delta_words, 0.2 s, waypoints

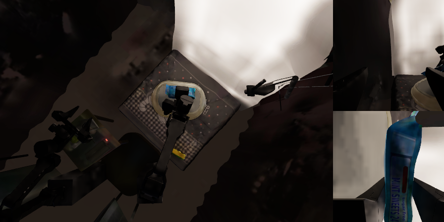R 70 976 195, 8 71 70, 8 -70 71, 25. L -356 821 87, 65 -9 76, 76 4 -64, 70. Camera 1119, 0 99 12, 100 0 0

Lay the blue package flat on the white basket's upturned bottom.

R down 22 tipaway 0 close 6 L right 0 tipaway 0 open 1
